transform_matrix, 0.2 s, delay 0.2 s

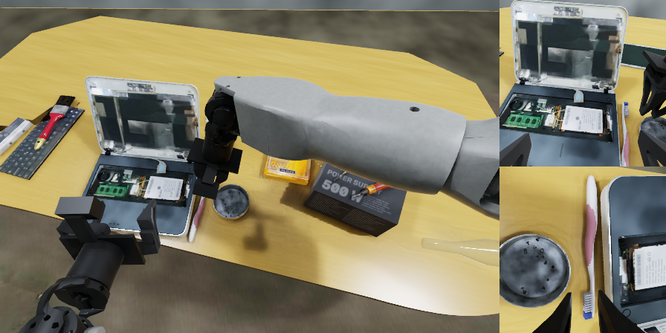R 537 189 86, -23 24 -94, 18 96 20, 22. L 439 314 191, 92 -2 -39, 0 -100 4, 89. Camera 274 111 627, 49 -2 -87, -1 -100 2
right matrix: -0.954 0.185 -0.235 0.537 0.129 0.963 0.236 0.189 0.270 0.195 -0.943 0.086; gripper: 0.022
left matrix: 0.390 -0.004 0.921 0.439 0.032 -0.999 -0.018 0.314 0.920 0.036 -0.390 0.191; gripper: 0.089

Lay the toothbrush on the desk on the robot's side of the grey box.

right matrix: -0.960 0.164 -0.226 0.534 0.112 0.967 0.227 0.198 0.256 0.193 -0.947 0.079
left matrix: 0.390 -0.003 0.921 0.439 0.032 -0.999 -0.017 0.314 0.920 0.036 -0.390 0.191
